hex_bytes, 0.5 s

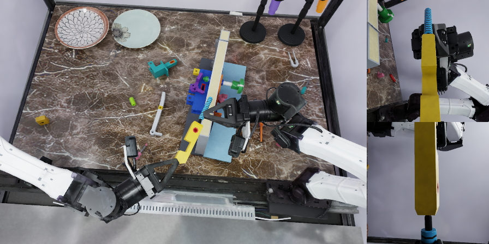R 73 634 287, -99 -4 -9, 6 -98 -18, 11. L -12 648 164, 82 3 58, 21 -95 -25, 16. Camera 926, 2 92 39, 100 -2 0

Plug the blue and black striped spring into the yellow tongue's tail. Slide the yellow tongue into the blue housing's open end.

83F81A81E800800800FFF800800800800800800FFF
